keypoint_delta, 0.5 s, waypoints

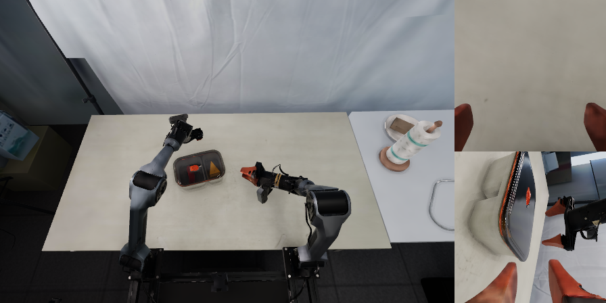R 63 881 412, -88 27 38, -20 -96 21, 27. L -206 930 612, -13 91 39, 96 2 27, 96. Camera 1020, -1 86 50, 100 1 0

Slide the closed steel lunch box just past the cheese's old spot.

R537466456511471548562481585 L548543477519516457508515466
